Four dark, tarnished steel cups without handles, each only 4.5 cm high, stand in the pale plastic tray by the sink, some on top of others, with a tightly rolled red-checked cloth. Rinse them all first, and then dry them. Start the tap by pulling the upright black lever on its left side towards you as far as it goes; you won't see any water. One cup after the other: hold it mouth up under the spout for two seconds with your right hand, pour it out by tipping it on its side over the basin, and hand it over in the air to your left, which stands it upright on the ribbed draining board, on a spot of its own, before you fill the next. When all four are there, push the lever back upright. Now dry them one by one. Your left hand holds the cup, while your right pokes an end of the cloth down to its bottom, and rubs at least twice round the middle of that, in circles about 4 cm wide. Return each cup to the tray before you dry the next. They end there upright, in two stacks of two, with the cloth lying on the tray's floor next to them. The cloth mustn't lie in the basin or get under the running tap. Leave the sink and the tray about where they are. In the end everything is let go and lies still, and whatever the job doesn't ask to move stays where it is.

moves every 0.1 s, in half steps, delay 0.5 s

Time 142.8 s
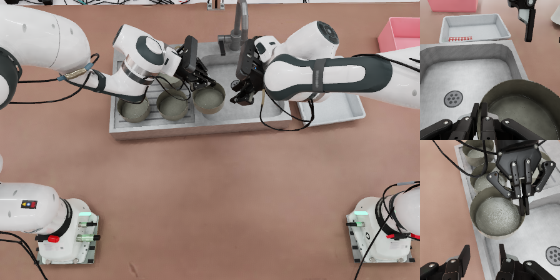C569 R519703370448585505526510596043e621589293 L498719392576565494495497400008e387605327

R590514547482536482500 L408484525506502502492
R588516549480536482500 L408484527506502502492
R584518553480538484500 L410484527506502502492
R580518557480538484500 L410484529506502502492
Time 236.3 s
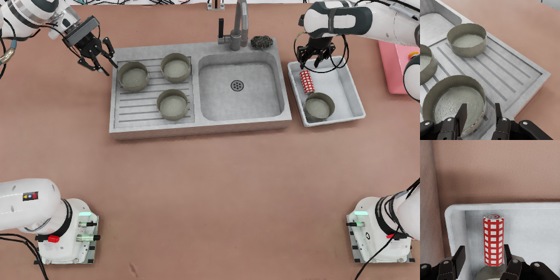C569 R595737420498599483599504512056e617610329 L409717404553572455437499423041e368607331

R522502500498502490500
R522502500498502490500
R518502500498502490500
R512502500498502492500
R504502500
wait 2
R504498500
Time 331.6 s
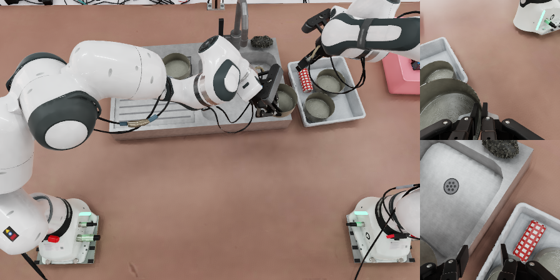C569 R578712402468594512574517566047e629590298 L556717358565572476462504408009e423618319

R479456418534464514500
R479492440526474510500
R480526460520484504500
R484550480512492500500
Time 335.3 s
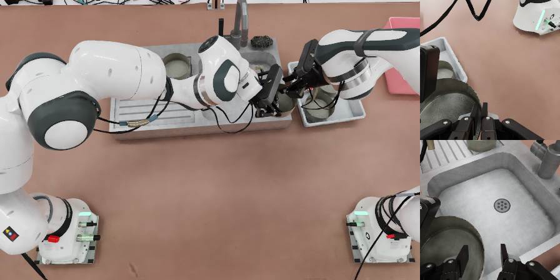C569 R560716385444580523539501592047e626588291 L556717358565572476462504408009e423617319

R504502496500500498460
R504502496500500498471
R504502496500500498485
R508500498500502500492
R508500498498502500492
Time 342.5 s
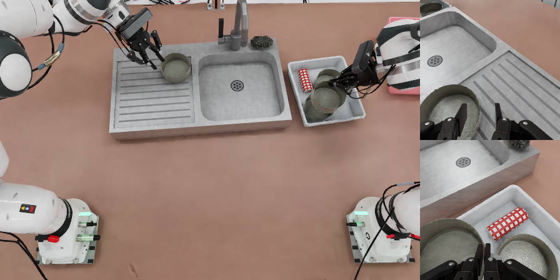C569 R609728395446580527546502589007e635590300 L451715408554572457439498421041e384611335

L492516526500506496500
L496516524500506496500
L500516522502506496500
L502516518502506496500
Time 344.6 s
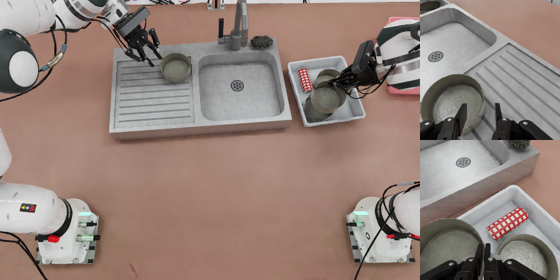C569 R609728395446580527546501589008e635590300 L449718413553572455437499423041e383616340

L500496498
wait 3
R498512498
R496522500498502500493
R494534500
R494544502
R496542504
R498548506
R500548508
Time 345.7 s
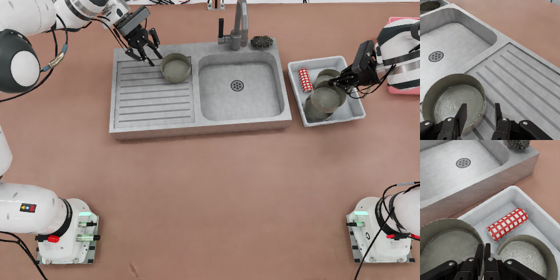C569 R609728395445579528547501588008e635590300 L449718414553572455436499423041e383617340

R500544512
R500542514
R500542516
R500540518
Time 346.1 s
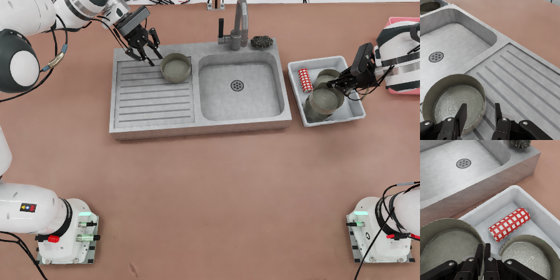C569 R608730394445579528547502588008e634590301 L449718414554571455436499423041e383617340

R500542520
R502544520
R502540520
R502536520
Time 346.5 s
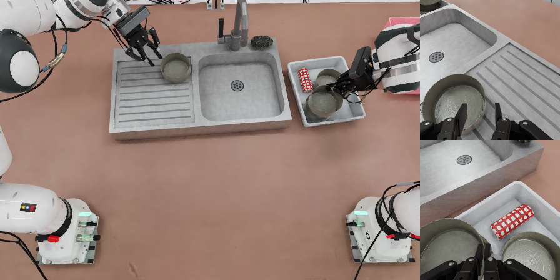C569 R608733393445579527547502588007e634591303 L449718414554571455436499423041e383617340

R502530520
R502526520
R502526520
R502526518
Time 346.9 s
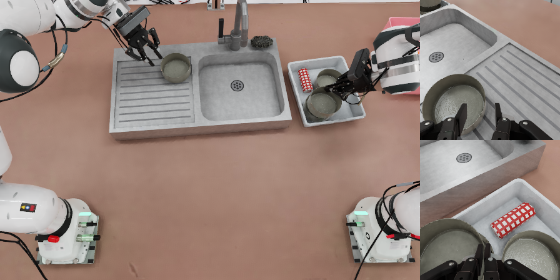C569 R608735393445579527547502588007e633592305 L449718414554571455436499423041e383617340

R502526518
R502526518
R502526518
R502526518
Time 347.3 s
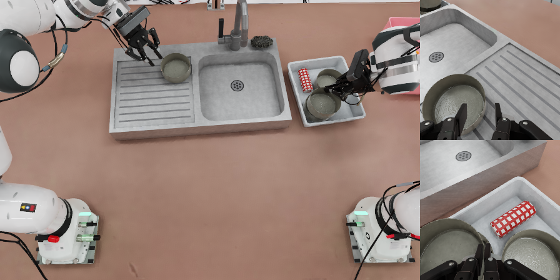C569 R608736393445579527547502588007e633592307 L449717414554572455436499423041e383617340

R502524516
R502522510
R504514506
R504506504
R504500502
R504500500
R504500498
R504500498
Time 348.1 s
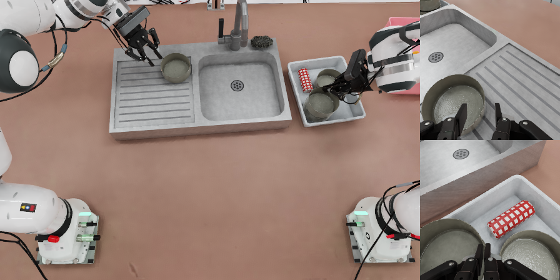C569 R607739395445579526546503589007e632594309 L449718413553572455436499423041e383616340

R506500498
R506500498
R506500498
R506500498
R506500498
R504500498
R504500498
R504500498
R504500498500500500534
R504500498500500500534
R504500498500500500533
R502500498500500500521
R502500498500500500509
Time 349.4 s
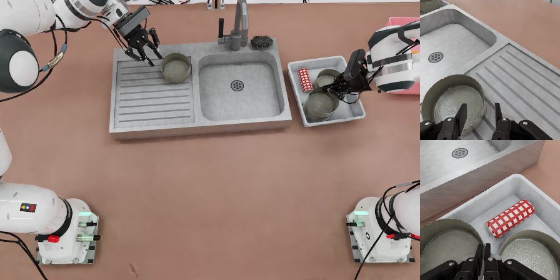C569 R607739396445579527547502588008e632594310 L449718413553572455436499423041e383616340

hold
hold
hold
hold
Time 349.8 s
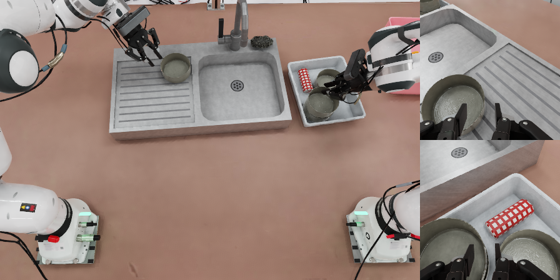C569 R608739396446580527547502588041e632594310 L449718413553572455436499423041e383616340

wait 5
R504484494
R510470490
R524432482
R536394472
R530382480490512496500
R516382488484522494500
R492414502478532488500
R480452514474536482500
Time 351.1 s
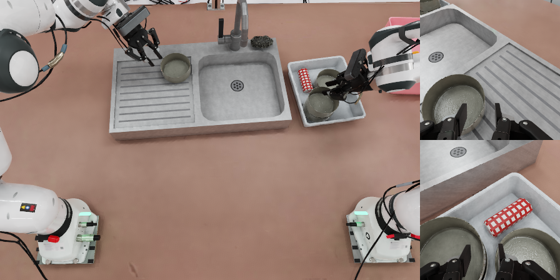C569 R609739396446580527547502589041e633593307 L449718413553572455436499423041e383616340

R468482522470538478500
R462498532470540476500
R462500544470540476500
R466502554470542476500
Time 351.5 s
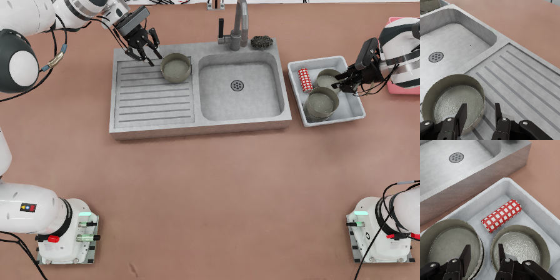C569 R614724397451583526554506584041e635589299 L449718413553572455436499423041e383616340

R471508560470542476500
R471512564470542478500
R471514562468540478500
R473512564468540476500
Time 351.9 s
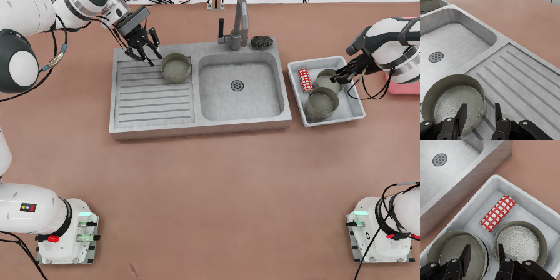C569 R610721399465591520569511571041e634589296 L449718413553572455436499423041e383616340

R477512564468542474500
R477510566468542472500
R479510566468542472500
R481508568468542470500
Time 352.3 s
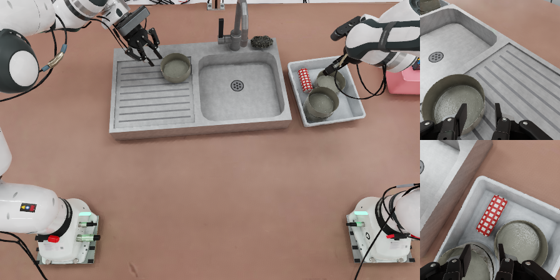C569 R605721406478597512584512554041e631591302 L449718413553572455436499423041e383616340

R483514568470540470500
R487520566472538470500
R492538556480528474515
R500550544488518478515
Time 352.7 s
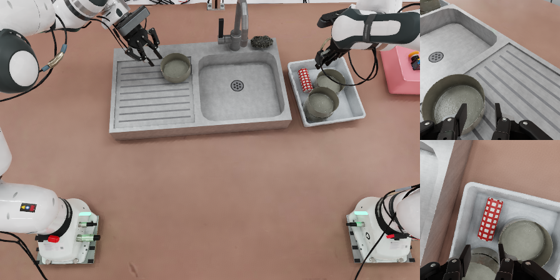C569 R600722412488599499593512534041e626596312 L449718413553572455436499423041e383616340

R508544532494510480513
R512538520496506484500
R512528514498504486500
R512514510500504486500
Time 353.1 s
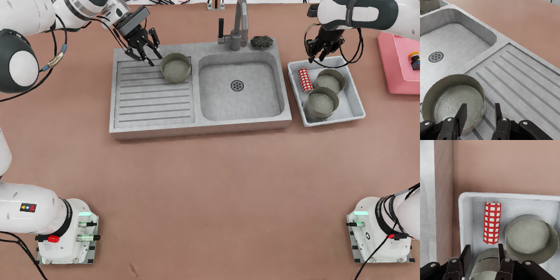C569 R596724418495599485599508515042e621603322 L449718413553572455436499423041e383616340

R512514510502504488500
R512512512502502488500
R510516512502502488500
R510514514504502488500
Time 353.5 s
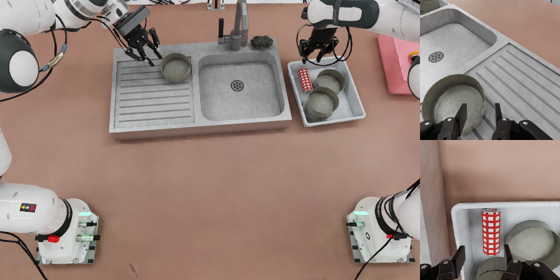C569 R595732421497598482599505512056e618609328 L449718413553572455436499423041e383616340

R510516514504502488500
R508518514504502488500
R508518514504502488500
R508514514504502490500
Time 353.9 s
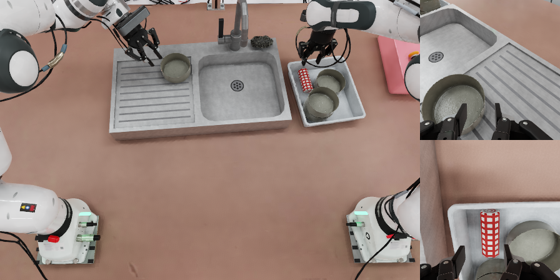C569 R595734420497598481599505511056e618610329 L449718413553572455436499423041e383616340

R508508514504502490500
R508504512504502490500
R506500512504502490500
R506500512502502490500
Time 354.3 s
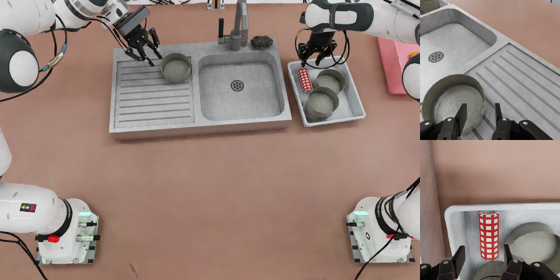C569 R596736421498598481599504511056e618611330 L449718413553572455436499423041e383616340

R506500512502502490500
R506500512502502490500
R506500512502502490500
R506500512502502490500
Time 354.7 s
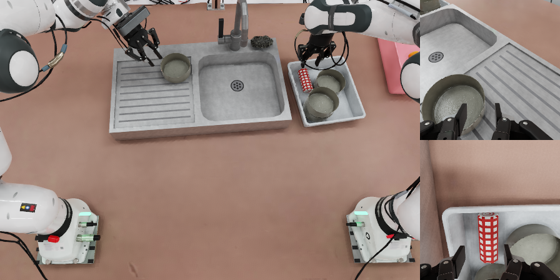C569 R596737421498598481599504511056e617612331 L449718413553572455436499423041e383616340

R508500510502502490500
R506500506502502492500
R506500502
R506500500
R508498502
R508498502
R504498500
hold
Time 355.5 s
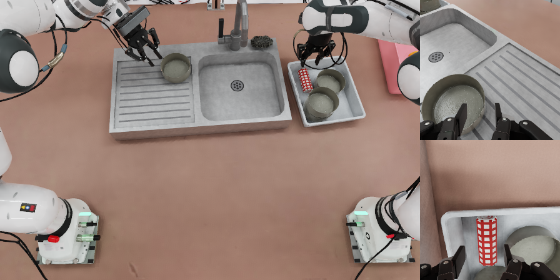C569 R596737422501598482599501510056e616612331 L449718413553572455436499423041e383616340

hold
hold
hold
R502512500500500498495 L508510496
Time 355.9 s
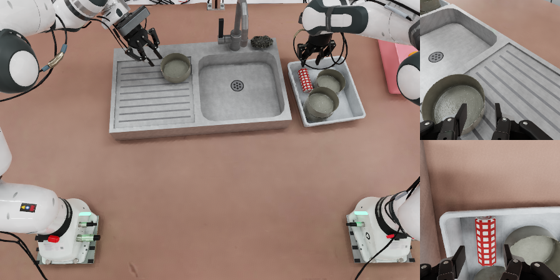C569 R596737422501598482599500510056e616612331 L449718413553572455436499423041e383616340

R502524500500500498495 L514520492
R502540500 L524538484
R500550502 L532552478
R500552504502502500500 L534554476
R498548504 L534552478
R496540504 L532544484
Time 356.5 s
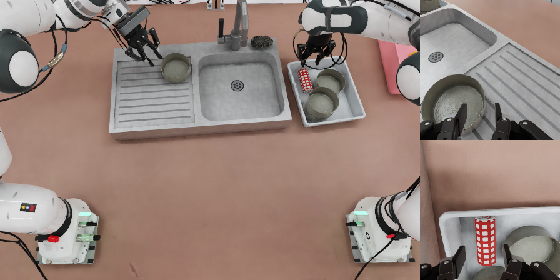C569 R596738422502598482600500510051e616613331 L449718413553572455436499423041e384616340

R494534502 L528536490
R492530502 L526532492498498494500
R490530502 L526530494500498494500
R488530502 L526528494500500492500
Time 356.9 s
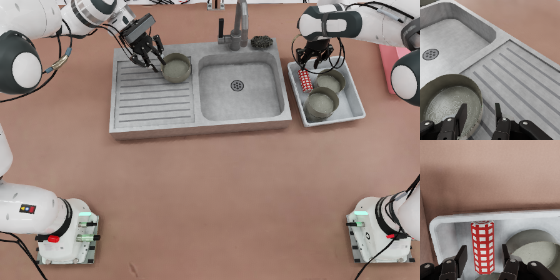C569 R597745422503598482600498510051e615615333 L452725409551573455436497423041e385617340

R488530502 L526526494500500492500
R488524502 L522518498500500492500
R486522504500502506500 L518514500500500492500
R488526502500502506500 L516508504500500492500
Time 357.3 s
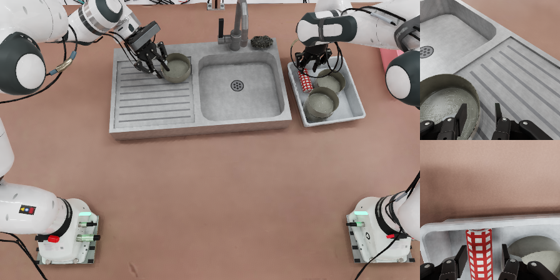C569 R598749422504598482599497510051e614618335 L455730407551573455437497423041e387618340

R490528502500502506500 L514506504500500492500
R492534502500502506500 L514504504500500492500
R494538502500504506500 L514504504500500492500
R494534502500504506500 L514504504500500492500
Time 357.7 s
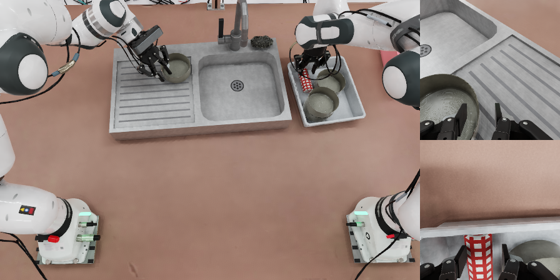C569 R598752422505598482599497510051e613619336 L456732406551573455437496423041e387618340

R492520504500504506500 L514504504500500492500
R490508504500504508500 L512506504500500492500
R488502506502504508500 L508506504
R488500504500504508500 L504502506
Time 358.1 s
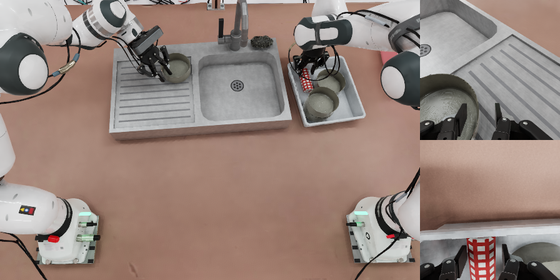C569 R598754422505598482599497510051e613620336 L456732406551573455437496423041e387618341

R490500502500504508500 L500498506
R490500502500504508500 L500496508
R490502500500504508500 L500496508
R490502500500504508500 L500496506
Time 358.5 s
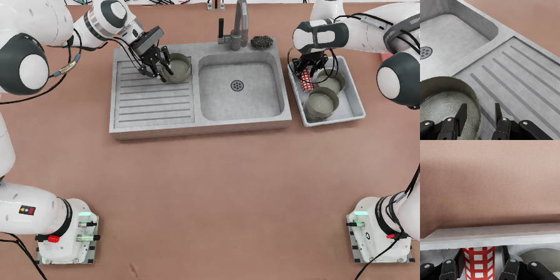C569 R598757422506598482599496510051e613622338 L458733406553572455437498423041e387619341

R490502500500504508500 L502496506
R490502500500504508500 L502496506
R490502500500504508500 L502496506
R490502500500502508500 L500496506
R494502500500502506500 L500496506
R496502500 L500496506
L500496506
R496500498 L500498506
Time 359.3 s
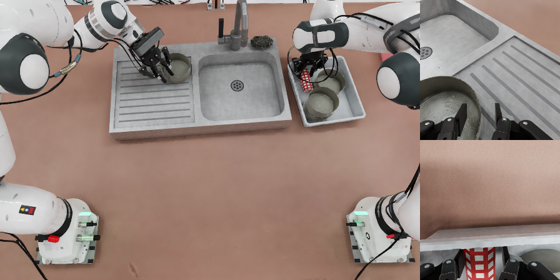C569 R597757422505598482599497510051e613622338 L458733405553572455437498423041e387619341

R494500498 L500498506
R496500498
R496500498
R496500498
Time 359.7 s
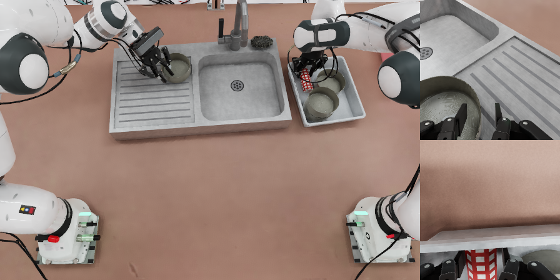C569 R597757422503598482600498508051e613622338 L458733406553572455437498422041e387619341

R496500498
R496500498
hold
hold
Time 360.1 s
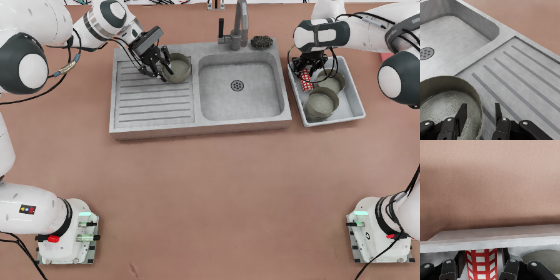C569 R597757422503598482600499508051e613622338 L458733406554571455437499422041e387619341

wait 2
L500498496
L500498496
R500500498500498500460 L500498496500502500460
R500500498500498500460 L500498496500502502460
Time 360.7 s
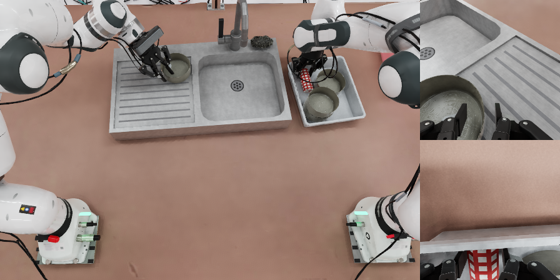C569 R596757422502598482600499508051e613622338 L458733407554571455437499422041e387620342

R500500498500500500460 L498498496500502502460
R502500498500500500462 L498498498500500502475
R502500498500500500462 L498500498500500502491
R502500498500500500462 L496500498500500502492
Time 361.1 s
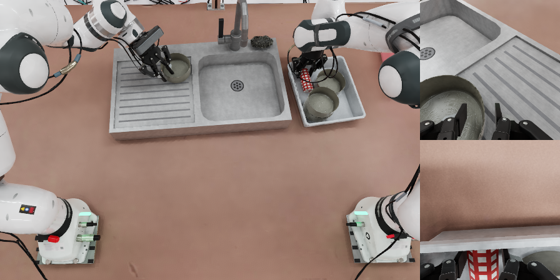C569 R596757422502598482600500509049e614622338 L458733407554571455437499422040e387620342

L496500498500500502492
L496498498500500502492
L496498498
L496498498
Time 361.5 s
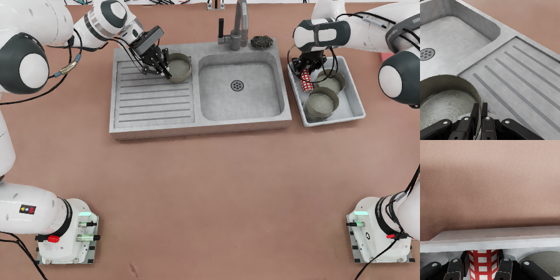C569 R596757422502598482600500509039e614622338 L458733407554571455437499423009e387620342

L496498498
L496498498
R502482498 L496484498
R502464496 L496468498
R504422496 L502434488
R506382494 L506404476498500500492
R508362486 L512406460
R510356482 L516420448498496500492
R516368478500498498490 L515444436496496500492
R512384464504492502490 L517466424494494498492
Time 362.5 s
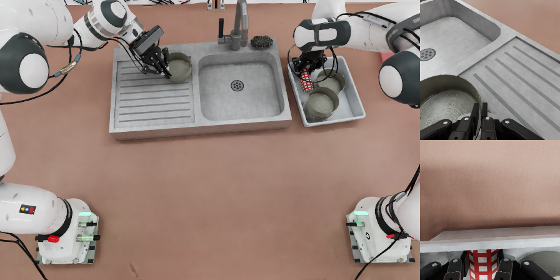C569 R596756423501599483600500509039e614620337 L458732407554571455436499423008e387619341

R510396452508486508490 L519480418494494498492
R508414446508484510490 L517486426496492498492
R497424436514480520490 L521486424498492498492
R483432428520478530490 L523484418498492496492
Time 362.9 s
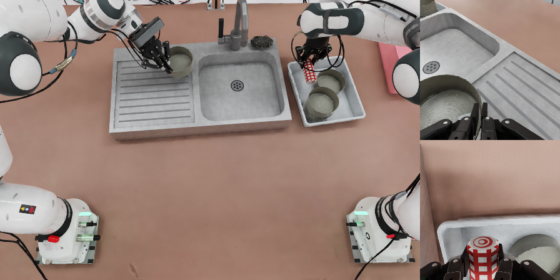C569 R595737424498599484600503509039e617613331 L462720404555570454436500423008e386614337

R475438420524474536490 L527482410500494496492
R475438410524474538490 L527482406500494496492
R477434408526472538490 L527482404500494496492
R475432408526472538490 L525484404500492496492
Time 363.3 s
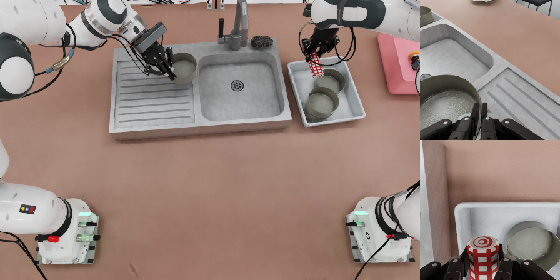C569 R595725420494599488598508516039e621604322 L466719394557566452437498423008e386610333

R475432412526472538490 L525484404502492498492
R473432414526472540490 L523486404502494498492
R473432416526472540490 L523486404502494498492
R473434418526472540490 L523486404502494498492
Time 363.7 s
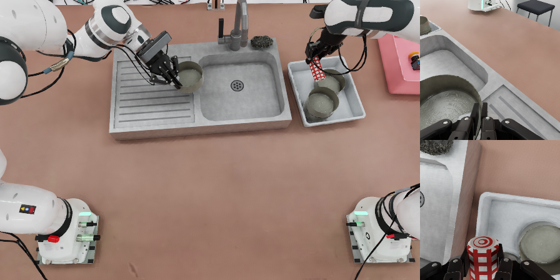C569 R590718411475597498592525532039e627595310 L472717383560562450438498422008e387606329

R471432418526472538490 L523488406502494498492
R467430418526472540490 L523488406502494498492
R461428418526470542490 L523490408502492498492
R459426420526470544490 L521490408502492498492
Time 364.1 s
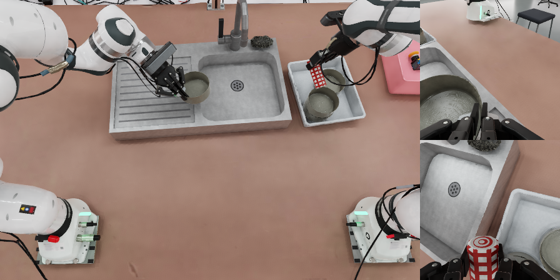C569 R586710400455589505579538549039e632589297 L478715371564558449439498421008e387602323

R451426424526470544490 L519490408502492500492
R443426426524470544490 L519490408504494500492
R431428431524470544490 L513492420504494500492
R423430435524470544490 L509492430506494500492
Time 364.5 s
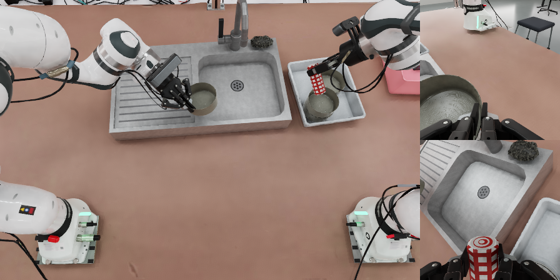C569 R581702388436576509561543566039e636586285 L485714357567554449441497420008e388598317

R415434439524470544490 L498496454506494502492
R412436443524470542490 L488498474506496504492
R410438447524472542490 L484498488506496506492
R408440451522472542490 L484498494506496504492
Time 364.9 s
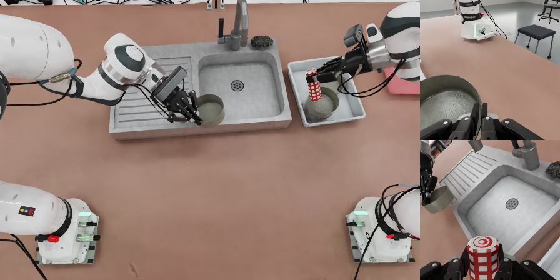C569 R576696380422562508543545578039e638586279 L491712346569550448442497419008e389596313

R410444453522472542490 L484500494506496504492
R410450455520470540490 L484500494506496504492
R410456461520472538490 L484500494506496504492
R406460467518472538490 L484500494506496504492
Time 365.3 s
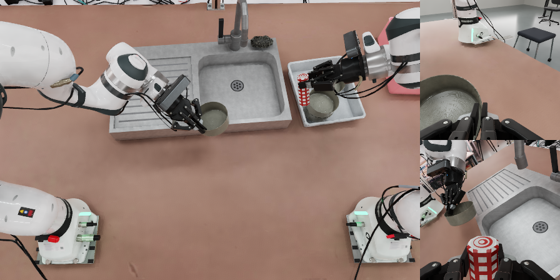C569 R564690372411545503523540589039e639586278 L492712341570550449442497419008e390595310

R402464475516476532490 L484500494506496504492
R396466483514478528490 L486498494506496504492
R390472493510480522490 L488496494506498504492
R386472495508482518490 L494496496
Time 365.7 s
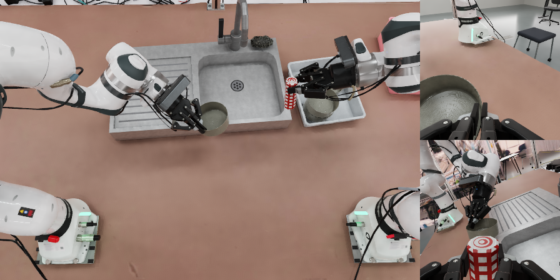C569 R552683363404527495504531595039e638586280 L492712341570550449442497419008e390594310

R384476501504486514490 L498496498
R384480505502490512490
R384482507500492508490
R384488511500494504490
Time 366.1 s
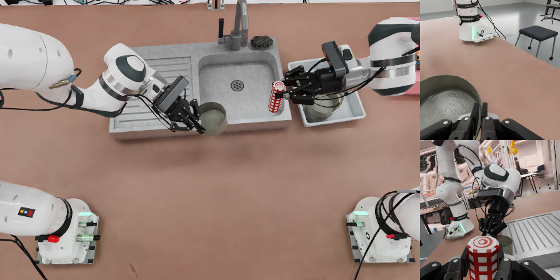C569 R540680359402515488491522597039e634587285 L491712341570552451443498418008e390594308

R382488513500494502490
R380488513
R380492513
R380496511496496502490
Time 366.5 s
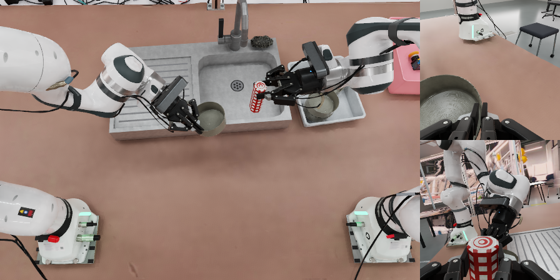C569 R526677358402510484486519597039e629588290 L490712340570553451443499418008e389593306

R392518507496496502490
R404540503496496502490
R430536503496496504490
R448544502
